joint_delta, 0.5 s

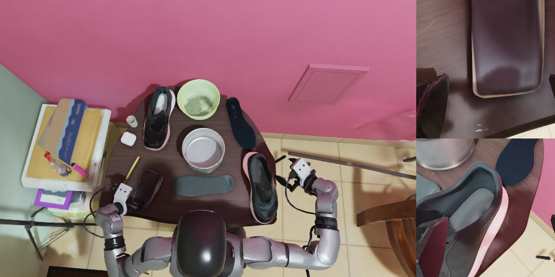R joints 7 -78 -18 2 52 21 59, 270 -276 177, 55 58 -60, 72 -70 -1, 79. L joints 17 46 33 -21 -4 56 -66, 176 294 41, 44 -33 -84, -40 -90 15, 79. Camera 51 -5 1140, 33 0 -94, 0 -100 0

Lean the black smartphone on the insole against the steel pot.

R500500500500500500500499 L527487515474497497497501
